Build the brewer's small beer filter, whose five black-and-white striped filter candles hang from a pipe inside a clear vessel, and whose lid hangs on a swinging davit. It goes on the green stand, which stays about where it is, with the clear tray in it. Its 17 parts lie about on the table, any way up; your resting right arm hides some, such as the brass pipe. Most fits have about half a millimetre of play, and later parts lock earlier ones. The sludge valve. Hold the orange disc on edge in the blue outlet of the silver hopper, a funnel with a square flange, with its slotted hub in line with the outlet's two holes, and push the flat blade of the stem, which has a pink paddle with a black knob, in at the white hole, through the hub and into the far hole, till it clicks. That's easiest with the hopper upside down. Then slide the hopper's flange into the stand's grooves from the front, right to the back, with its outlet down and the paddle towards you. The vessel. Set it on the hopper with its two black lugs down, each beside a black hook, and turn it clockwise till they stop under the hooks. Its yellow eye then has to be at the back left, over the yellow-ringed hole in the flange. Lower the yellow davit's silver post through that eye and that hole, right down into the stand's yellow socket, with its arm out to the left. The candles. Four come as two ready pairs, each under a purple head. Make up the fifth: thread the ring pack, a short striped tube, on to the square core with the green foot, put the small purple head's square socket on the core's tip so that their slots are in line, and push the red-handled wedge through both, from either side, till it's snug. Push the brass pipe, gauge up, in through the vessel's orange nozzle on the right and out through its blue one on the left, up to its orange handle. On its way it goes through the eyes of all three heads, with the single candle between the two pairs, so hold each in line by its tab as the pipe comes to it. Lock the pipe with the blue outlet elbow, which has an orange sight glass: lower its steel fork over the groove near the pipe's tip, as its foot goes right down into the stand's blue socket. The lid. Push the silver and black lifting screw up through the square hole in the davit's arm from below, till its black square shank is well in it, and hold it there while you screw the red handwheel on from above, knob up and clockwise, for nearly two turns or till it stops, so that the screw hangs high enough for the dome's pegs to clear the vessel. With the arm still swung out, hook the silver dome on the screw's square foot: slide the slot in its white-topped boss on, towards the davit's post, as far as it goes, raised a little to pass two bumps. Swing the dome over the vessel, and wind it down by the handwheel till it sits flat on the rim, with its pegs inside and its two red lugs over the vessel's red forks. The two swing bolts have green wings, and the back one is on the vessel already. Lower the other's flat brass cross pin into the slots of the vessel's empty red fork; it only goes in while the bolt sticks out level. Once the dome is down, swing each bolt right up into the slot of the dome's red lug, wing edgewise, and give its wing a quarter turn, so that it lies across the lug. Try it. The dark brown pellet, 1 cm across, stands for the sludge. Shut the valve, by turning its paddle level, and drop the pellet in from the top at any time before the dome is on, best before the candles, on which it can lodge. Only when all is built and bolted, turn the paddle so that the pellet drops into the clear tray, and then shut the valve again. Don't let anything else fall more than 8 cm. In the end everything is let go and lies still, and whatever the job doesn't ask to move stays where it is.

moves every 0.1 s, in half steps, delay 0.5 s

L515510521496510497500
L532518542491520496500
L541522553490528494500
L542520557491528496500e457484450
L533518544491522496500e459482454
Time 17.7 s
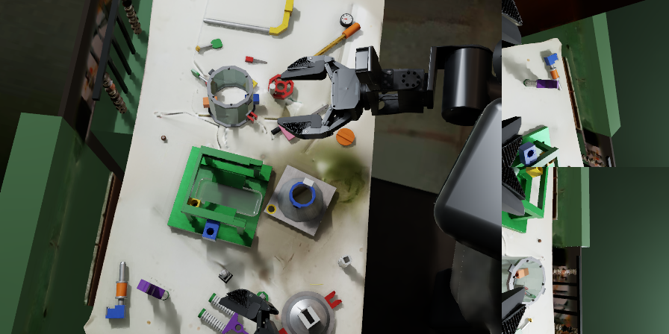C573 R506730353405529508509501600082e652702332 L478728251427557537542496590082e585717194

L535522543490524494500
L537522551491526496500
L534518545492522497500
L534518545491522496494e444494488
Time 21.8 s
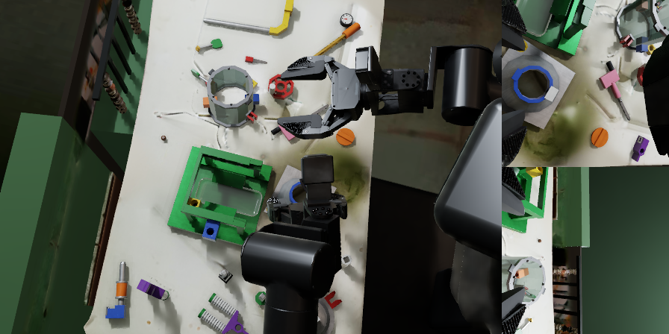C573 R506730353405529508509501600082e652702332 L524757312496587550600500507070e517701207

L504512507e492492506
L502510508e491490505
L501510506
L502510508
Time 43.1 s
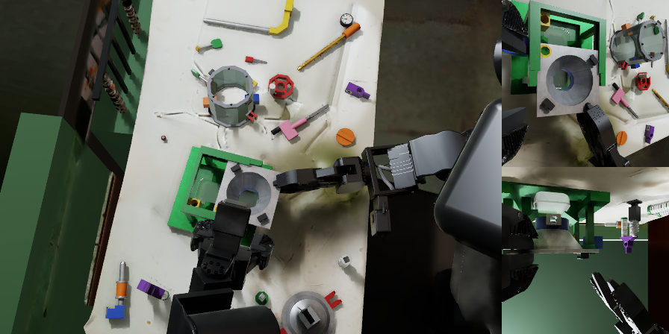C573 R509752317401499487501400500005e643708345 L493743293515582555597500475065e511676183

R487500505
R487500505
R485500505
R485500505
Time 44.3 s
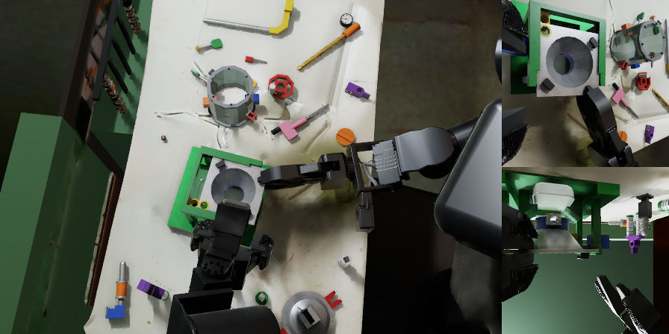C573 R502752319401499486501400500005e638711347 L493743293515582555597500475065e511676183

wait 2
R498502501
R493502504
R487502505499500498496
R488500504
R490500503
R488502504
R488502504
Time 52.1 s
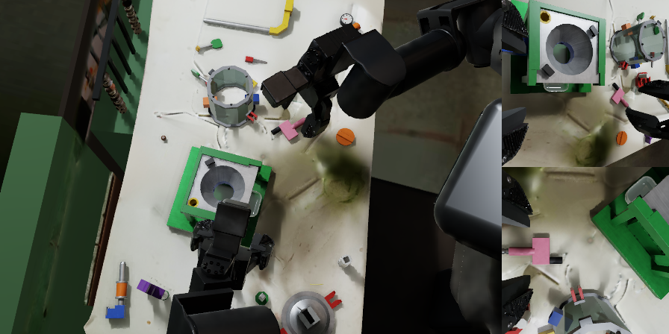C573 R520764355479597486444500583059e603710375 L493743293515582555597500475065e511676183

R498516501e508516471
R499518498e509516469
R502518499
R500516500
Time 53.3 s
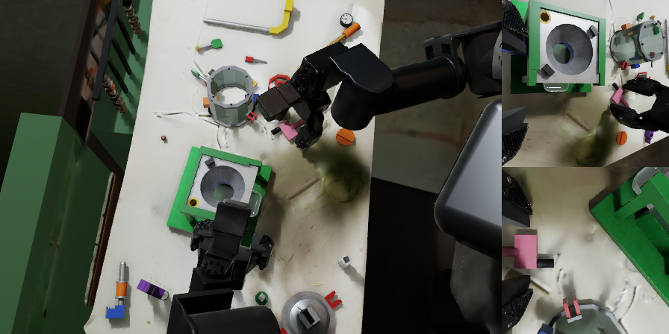C573 R518776353479597485444500583059e606716363 L493743293515582555597500475065e511676183

hold
R502500499500500500468
R502500499500500500468
R500500500500500500475
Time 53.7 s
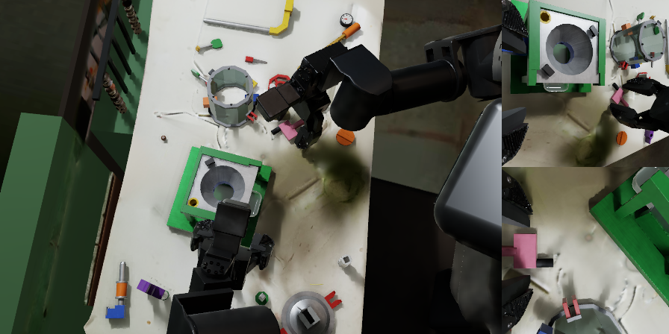C573 R518776353479597485444500583059e606717362 L493743293515582555597500475065e511676183

R503500496500498500486
R503498496500498500486
R504500498499500498486
hold
hold
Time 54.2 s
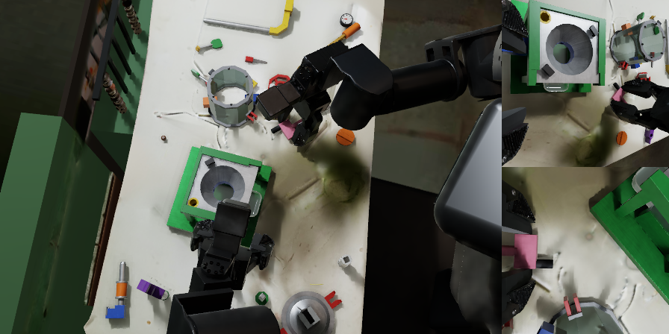C573 R518776354478597486444500583042e606717362 L493743293515582555597500475065e511676183

hold
hold
hold
hold
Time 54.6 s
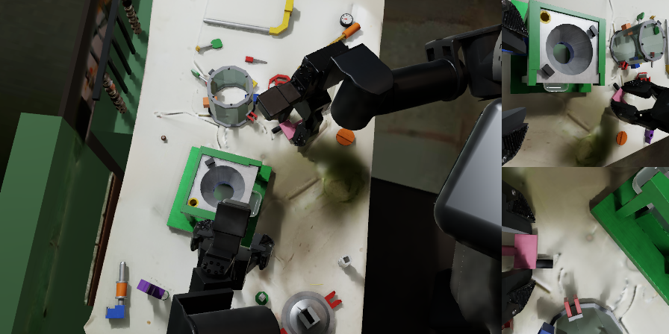C573 R518776354479597485444500583042e606717363 L493743293515582555597500475065e511676182

R500464496498498501490 L513482478509492500500
R500430491496498502490 L529464456515484499500
R487408475487496514490 L541456434520478499494
R487410453473492518490 L547450433524476499494
R494422454471494517490 L547466442521476496492
R495430460473496518490 L544480458519478497494
R498448470480496513490 L536488470514484497500
R497448472480496513490e514496502 L537498476513484495495
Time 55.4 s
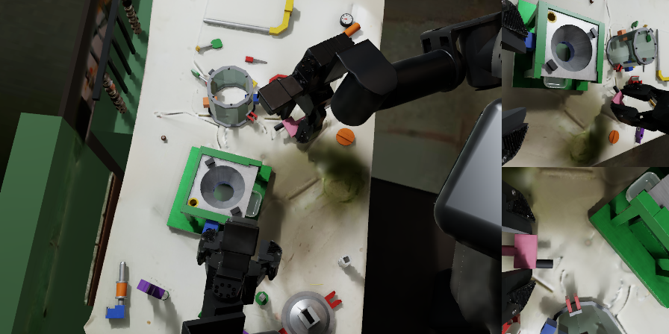C573 R519767352479596482443503582042e605715367 L497738288510577563598502483065e518673173

R495440464476496514490e516498501 L541500484516480496500
R495446478482498514490 L540504482513484495500
R494448471480498514490 L541506484513484495500
R496444462476498514490 L542504485517480498500
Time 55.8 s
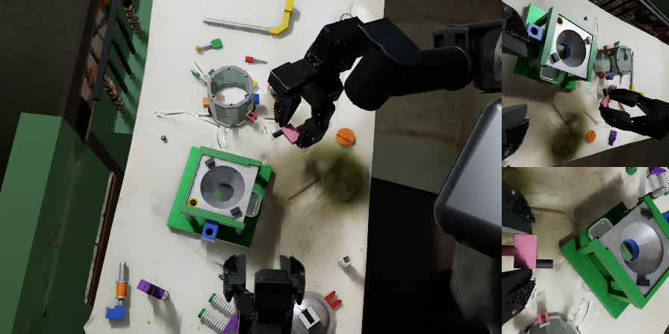C573 R518754343471588464439512578042e608715365 L504731280499567574600503498057e534664157

R498452470481498512490e510502493 L541508488513484495500
R497454468477502512490e513502486 L545508486515482495494
R495448464473506514490 L546502485521478496494
R497464477482506509490 L540510486512486494495
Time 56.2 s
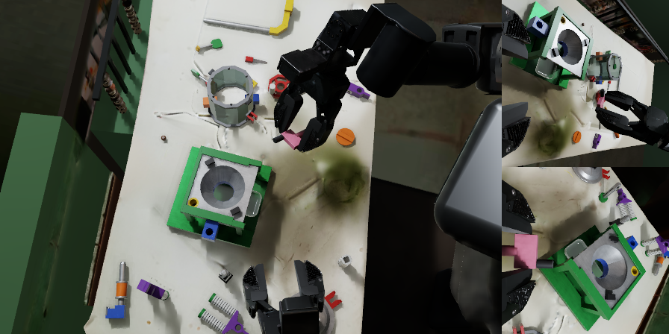C573 R517743335465578448434519573042e611716363 L511729276489557582599501512053e543655151

R497474477481510507490 L537512488513484495495
R497472463473516509490 L538502492520476499500
R498478461470522506490e539508417 L545508504523476493494
R498486465471526504490e544500419 L532508515524476494495
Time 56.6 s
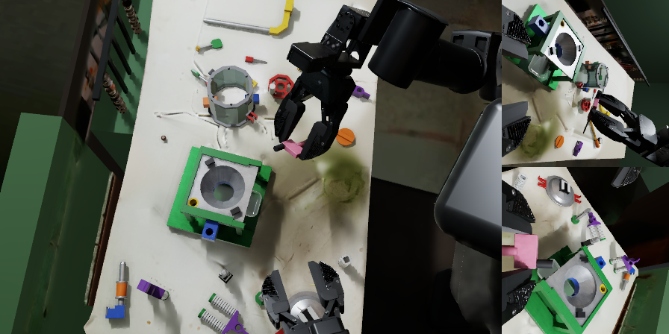C573 R517733326459564435432527568042e613718357 L518728275477545586597499526051e548652149

R500494473474528502490 L514506536525476496493
R501496470474528502490 L501504551524476494495
R501498470474528502490 L491500556523478497494
R503504479477528498490 L489500553520482499500e515592539
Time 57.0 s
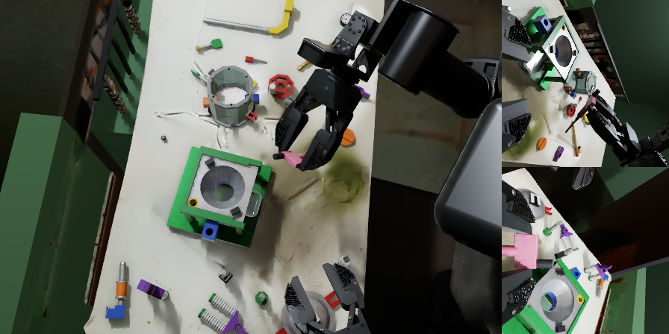C573 R516727319450549428436535568042e617721343 L524728273465534587591493540045e549657150

R503506480477528498490 L493500530511490499500e517550520
R503506476475528499490 L497502508
R505510470474528497490
R506508468474524497490e563450486
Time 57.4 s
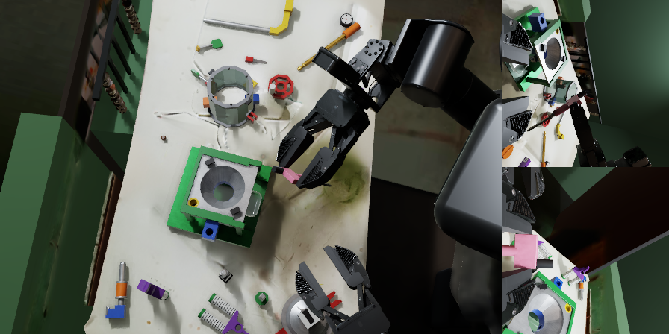C573 R515724310436532430448549570042e626718328 L525729281449519584582483554038e548675154

R504506478483514497490e538468505
R504508482487512497490
R500500482487514500490
R502502481484514499490e525474492
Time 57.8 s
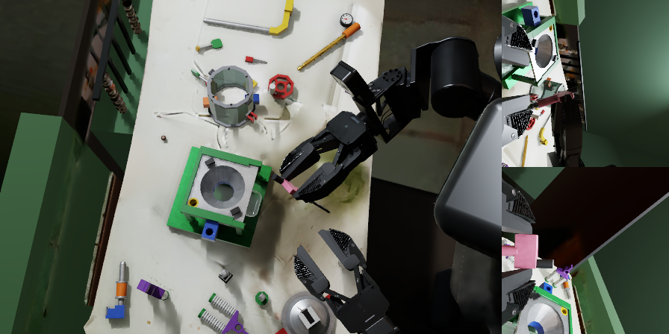C573 R514724305422519440462561569042e642710324 L524729286444514582579478558036e550685158

R502502486488512499490e522480509
R503504485490510498490
R502500486489510501490
R501502488489510501490e513488509
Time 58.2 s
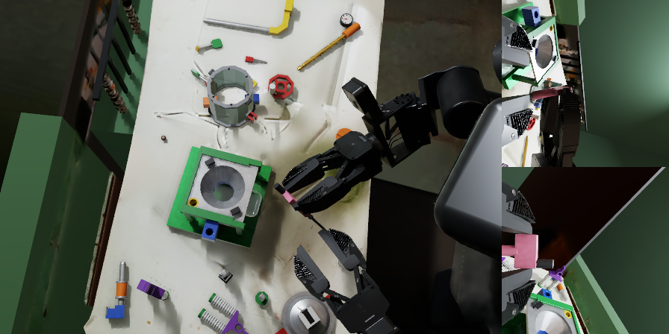C573 R514724301415512448470570565042e650703321 L524729286444514582579478558036e550685158

R501502488490510498490e514490524
R502504490495504498490
R502500495
hold
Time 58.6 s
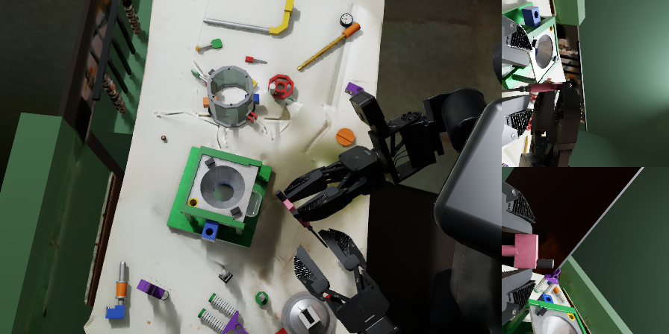C573 R514724298411508455475575561042e653700320 L524729286444514582579478558036e550685158

hold
hold
L494500510495500498500
L489502519492498497500
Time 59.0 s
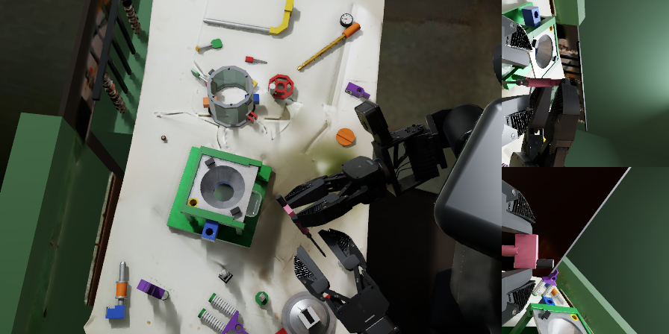C573 R514725296409506459479579558042e655698321 L524729286444514582579478558036e550685158

L489496522
L491498518497498499500
L494500510
L496498509500500500493
L494502510499500498493
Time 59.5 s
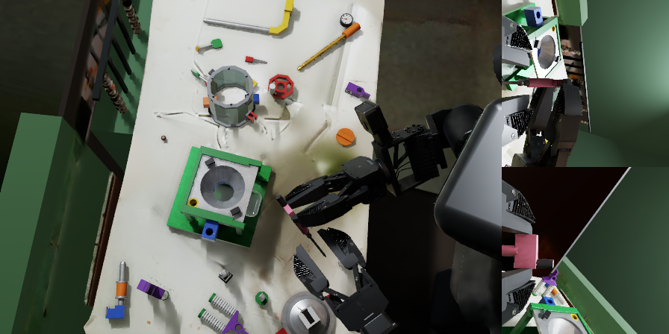C573 R514725296409506459479579558042e655698321 L523730287444517581578480559036e550685159

L492502511497500499494
L492500511
L494498510
L496500505
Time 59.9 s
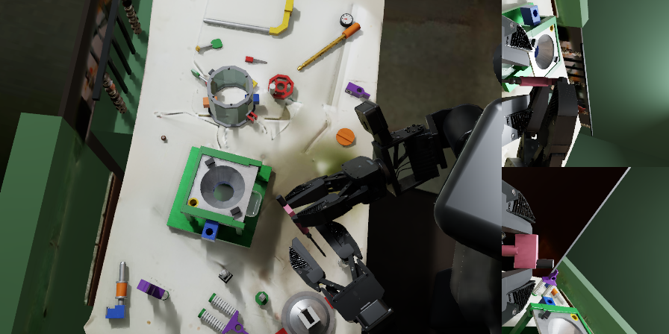C573 R514725296409506459478579558042e655698321 L522730290443519580578480560036e549687160

hold
hold
hold
hold
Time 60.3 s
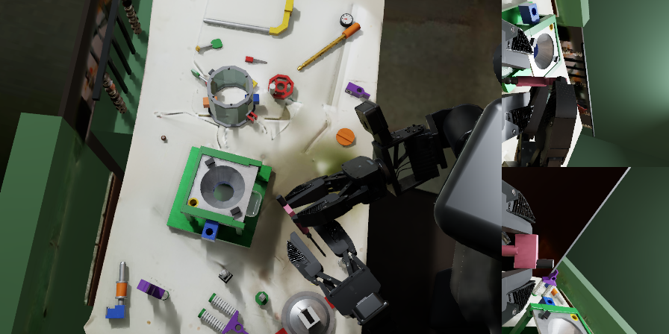C573 R514725296409506459478579558042e655698321 L521730292443520580578481560029e548689161

L500500500500500500471
L500500500500500500471
L500500500500500500480
L498500501500500500488
L498500501500500500488
L499500498500500500488
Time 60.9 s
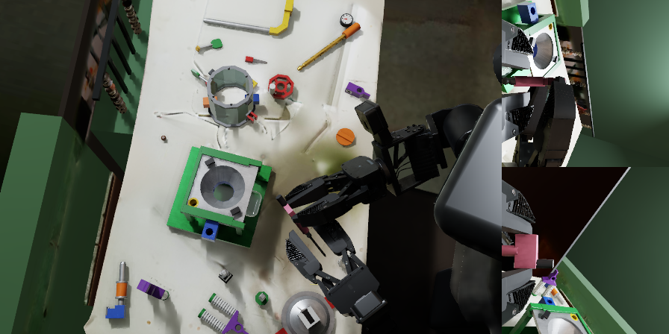C573 R514725296409506459478579558042e655698321 L520730292443520580578481560024e548689162

L499502498
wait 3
R500500500500500500514
R500500500500500500514
R500500500500500500512
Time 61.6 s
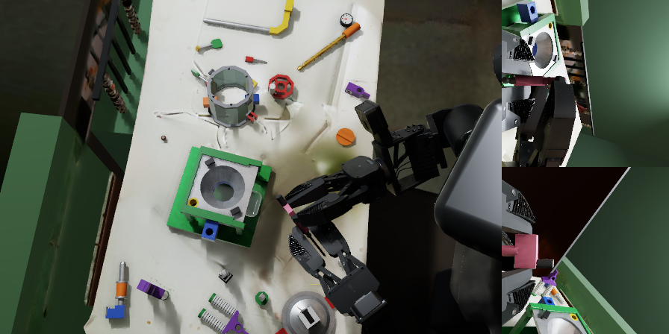C573 R514725296409506459478579558042e655698321 L520730292443519580578481560013e548689162

R500500500500500500505
hold
hold
hold
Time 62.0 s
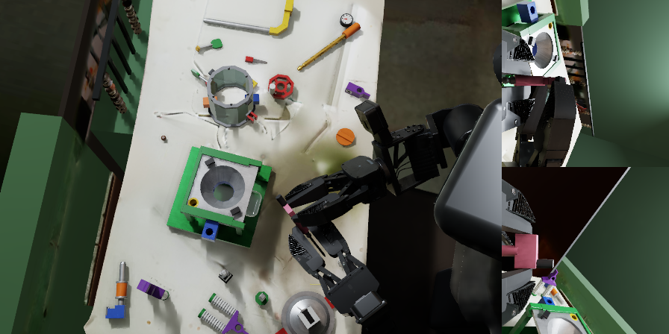C573 R514725296409506459478579558046e655698321 L520730292443519580578481560013e548689162

hold
hold
hold
hold
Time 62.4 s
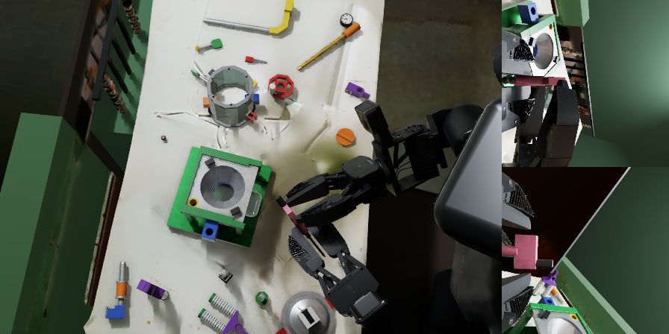C573 R514725296409506459478579558054e655698322 L520730292443520580578481560013e548689162

hold
R514500506 L492500497
R526498511 L481500494
R536500518e531468552 L489520514494506501490
R542498521e534462566 L504544538485514501490
R535502511 L508534538489512501490
R518500527510496497500 L509530540489512501490
R507494548517494498500e503486581 L516544548485514501490
R503492559522494500500e502484591 L514544554485516501490
R503496537516496501500 L509528536491510500490
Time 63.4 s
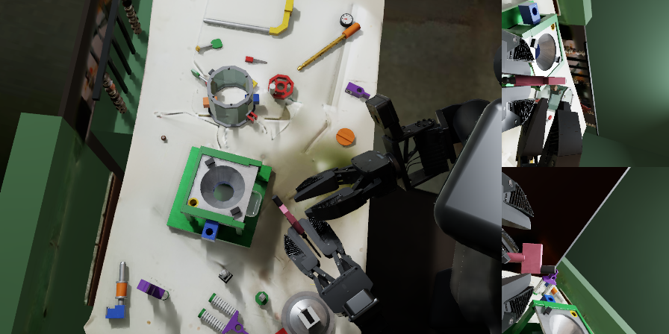C573 R519724299409505459478579558054e659694327 L519734294446523581580483558013e547689162

R499496538515494499500 L507528537489510501490
R497498551520492499500 L515544546485514501490
R491494563525492501500 L516544554485516501490e489538548
R492494542516496501500 L510530537489510501490e497526533
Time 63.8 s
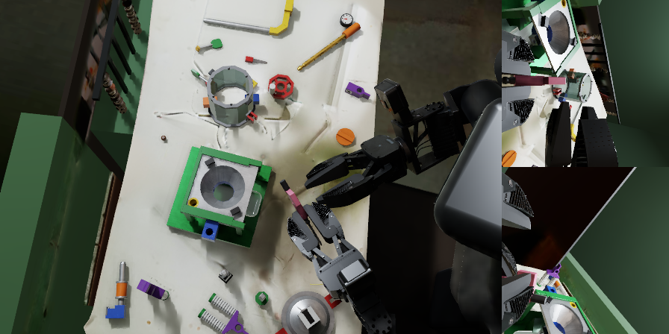C573 R523723305410510457477574563054e662689339 L522742303455532583585488551013e544695168

R493494544516496501500 L507528537491510500490
R495498552520492499500 L515544546486514498490
R493496562525492501500 L515546555484516499490
R494496541518494500500 L510526537489510501490
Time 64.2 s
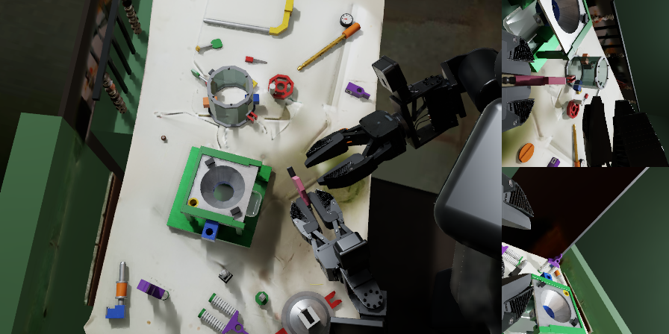C573 R524723314413516453474566570054e661687350 L525751311462540584590493544013e540700175

R493498544518494500500 L507524532492510502490
R492498551520492499500 L511534535489512501490
R492500556520494499500 L511530535489510501490
R493500544518496500500 L508520529494508501490
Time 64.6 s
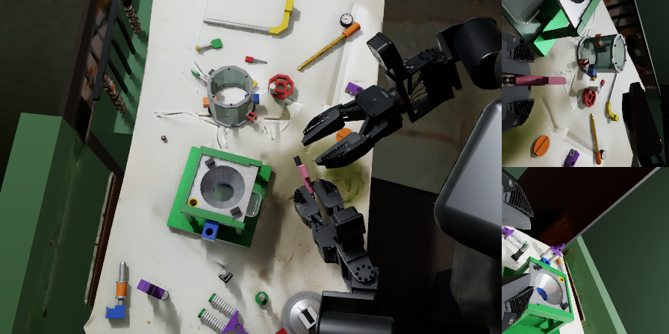C573 R523722324415522452471557577054e659684358 L528759319470548582593496536013e538705183

R496500536513496500500 L504510516
R497502529511496499500 L500504504
R497504526509498500500
R497502521507498501500
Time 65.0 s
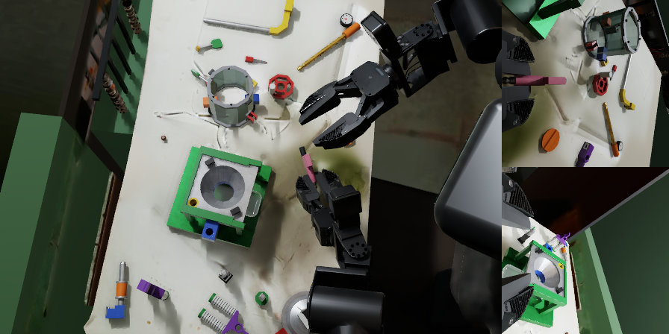C573 R522722331418528450468548581054e657682365 L530765325476554581596499529013e535708191

R497502520506500499500
R498502519506500499500
R498500519506498499500
R498502519506498499500
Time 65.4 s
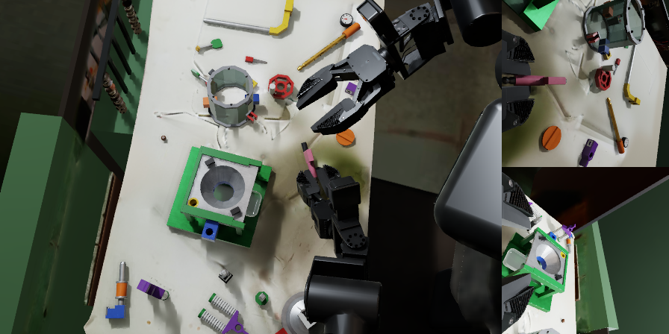C573 R521722339420534451465540585054e655680370 L531767329479556580597500526013e534710195

R498502514
R499502507
R498504505
R500504504
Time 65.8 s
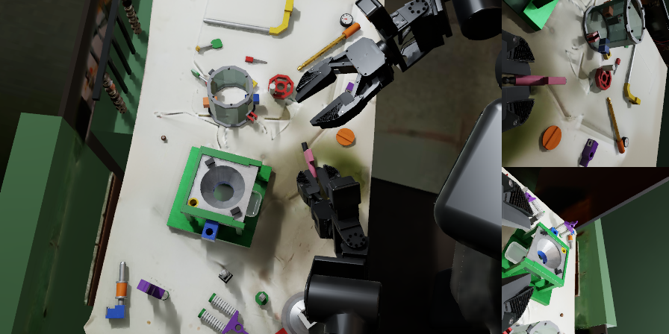C573 R521722342421536451463536586054e655679372 L531767329479556580597500526013e534710196

R499502503
hold
hold
hold
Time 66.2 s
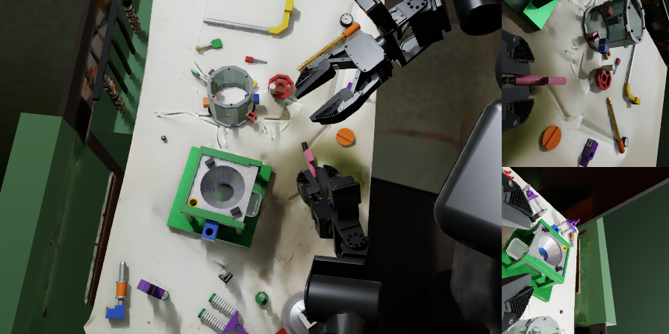C573 R521722343421537451463535586054e654678373 L531767329479556580597500526013e534710196

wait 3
L500508500498500501490
L500516500
L500518500499498503490
L502510499
L504508500
L500510500
L502512499501500502490
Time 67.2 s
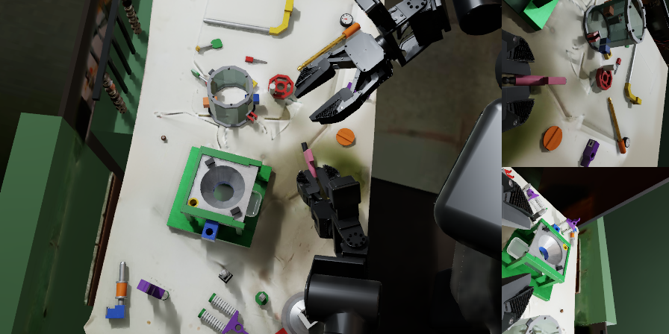C573 R521722344421537451463534586054e654678373 L531768329478556580597500526013e534710196

L502510499
L504510500
L503506501
hold
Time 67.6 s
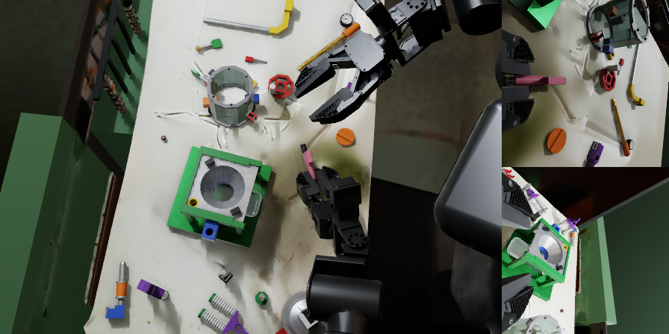C573 R521722344421537451463534586054e654678373 L531771329477556579596502526013e535711197

hold
hold
hold
hold
